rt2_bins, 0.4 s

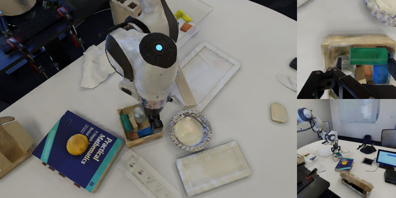R 672 27 80, -3 -1 -100, 85 -53 -2, 77. Camera 825 -151 684, -30 33 -89, 74 67 0

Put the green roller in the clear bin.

0 128 128 128 128 127 128 202
